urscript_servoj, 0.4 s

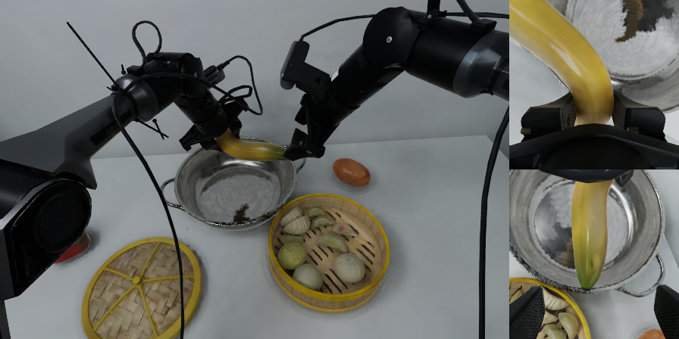R joints 27 109 -103 16 57 -53, 421 -29 225, 33 45 -83, 93 -32 19, 76. L joints -19 119 -110 -4 56 -46, 502 110 159, 41 -17 -89, -38 86 -34, 36. Camera 22 25 542, 71 4 -70, -1 -100 -7
servoj([0.4677, 1.9075, -1.7901, 0.2836, 0.9891, -0.9215]) # right
rq_move(60) # right
servoj([-0.3343, 2.0771, -1.9182, -0.0612, 0.9755, -0.7989]) # left
rq_move(164) # left

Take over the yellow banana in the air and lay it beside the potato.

rq_move(61) # right
servoj([-0.3770, 2.0545, -1.9151, -0.0568, 0.9565, -0.8351]) # left
rq_move(255) # left
